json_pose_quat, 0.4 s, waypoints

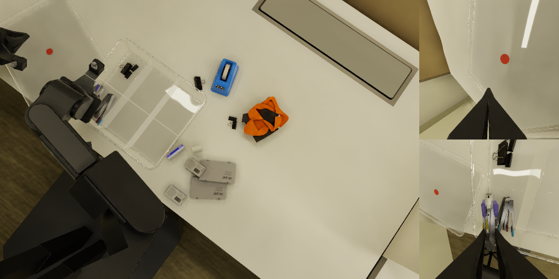R 392 141 87, 9 26 -96, 8 -96 -25, 17. L 431 412 53, 70 1 -71, -71 0 -70, 0. Camera 432 -232 832, 10 7 -99, 60 -80 0
{"right": {"position": [0.392, 0.141, 0.087], "rotation": [0.130, -0.990, -0.032, -0.051], "gripper": 0.017}, "left": {"position": [0.431, 0.412, 0.053], "rotation": [0.271, -0.653, 0.655, -0.266], "gripper": 0.000}}

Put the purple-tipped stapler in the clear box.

{"right": {"position": [0.392, 0.144, 0.063], "rotation": [0.129, -0.990, -0.029, -0.049], "gripper": 0.004}, "left": {"position": [0.431, 0.411, 0.053], "rotation": [0.270, -0.654, 0.654, -0.267]}}
